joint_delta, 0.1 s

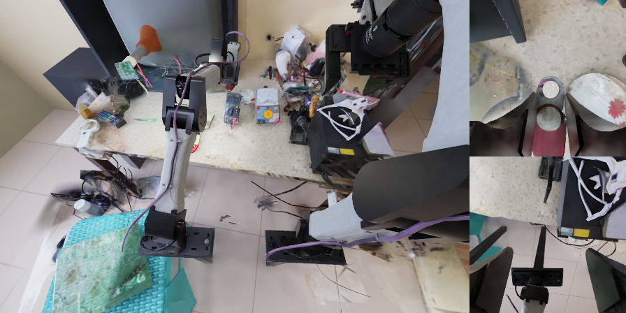R joints -12 85 111 -87 -6 -10, 276 -224 324, 51 1 -86, 0 -100 0, 87. L joints -9 150 130 -9 10 6, 682 47 82, 82 -31 -48, -35 -94 -1, 32. Camera -76 0 568, 56 4 -83, 4 -100 -2

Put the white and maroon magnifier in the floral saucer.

R500500500500500500499 L467564590473635586468
